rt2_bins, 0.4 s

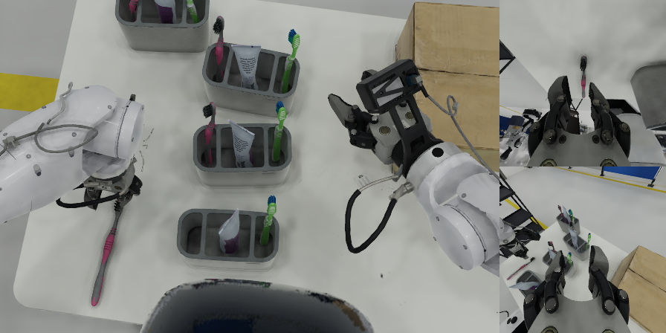R 520 -96 327, 72 60 -35, 62 -79 -7, 42. L 404 244 70, -17 7 -98, -9 -99 -5, 32. Camera 143 -5 1283, 27 3 -96, 11 -99 0

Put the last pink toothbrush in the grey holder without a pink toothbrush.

0 128 128 128 128 128 128 157 130 127 107 128 127 130 181
